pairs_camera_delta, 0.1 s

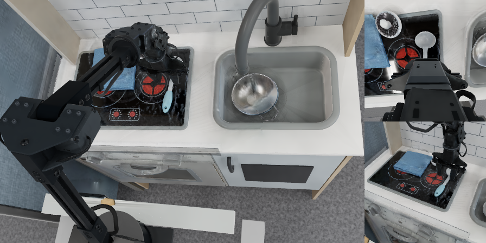R -32 -91 747, 20 34 92, 96 11 -25, 28. Camera 757, -21 -34 -92

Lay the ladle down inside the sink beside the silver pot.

position x=+1 y=+3 z=+2 rotation rx=-0.3 ry=+0.0 rz=+0.0 grip=+1
